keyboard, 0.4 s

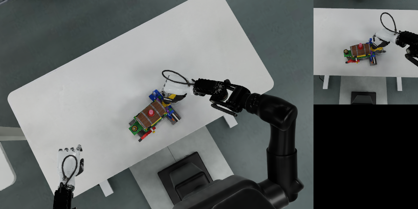R 51 1216 160, -41 68 -61, -84 -2 54, 35, tips -68 130 181, -66 179 195, -65 125 143, -84 131 131, -103 137 120. L -291 1141 -76, 32 92 21, -13 -18 97, 28, tips 38 113 195, 41 174 210, 45 124 155, 66 127 146, 87 134 139. Camera 1395, 0 99 11, 100 0 0

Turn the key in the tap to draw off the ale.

R> d3 f2 w1 k11 e31 l3 x2 L> z6
